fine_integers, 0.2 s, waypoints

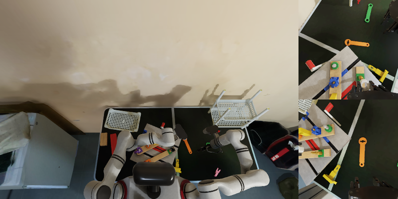R 265 -336 152, -1 33 -94, 38 -87 -31, 41. L 273 -123 197, 8 -16 -98, -90 -44 0, 25. Camera -12 21 1329, 50 0 -87, 0 -100 0
26527,-33633,15245,-27540,-5419,-806,4058,27283,-12325,19712,25782,-16145,2268,2529

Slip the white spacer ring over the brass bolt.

26518,-33613,15249,-27538,-5419,-805,4137,26875,-12801,18480,25782,-16118,2247,0
